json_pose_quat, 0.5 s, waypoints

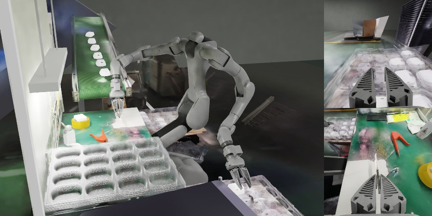R 497 -139 327, 7 45 -89, 99 -15 1, 13. L 1 628 132, 8 86 -50, 100 -9 0, 42. Camera 883 1744 1064, -33 -88 -34, -94 35 0
{"right": {"position": [0.497, -0.139, 0.327], "rotation": [0.150, -0.737, -0.634, -0.179], "gripper": 0.013}, "left": {"position": [0.001, 0.628, 0.132], "rotation": [0.335, -0.641, -0.584, -0.369], "gripper": 0.042}}

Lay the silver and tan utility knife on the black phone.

{"right": {"position": [0.491, -0.059, 0.377], "rotation": [0.052, -0.497, -0.833, -0.236], "gripper": 0.008}, "left": {"rotation": [0.335, -0.641, -0.583, -0.369]}}
